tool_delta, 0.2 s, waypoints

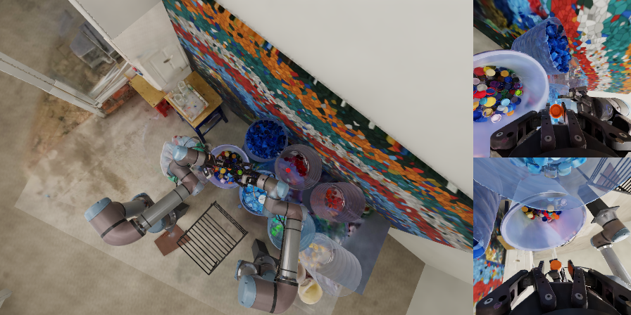R -17 1216 40, -80 48 35, -48 -19 -85, 55. L -45 1217 58, 79 58 -20, 56 -82 -13, 28. Camera 1569, 0 100 9, 100 0 0

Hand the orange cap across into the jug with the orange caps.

R500499506500500500499 L500500500500500500472
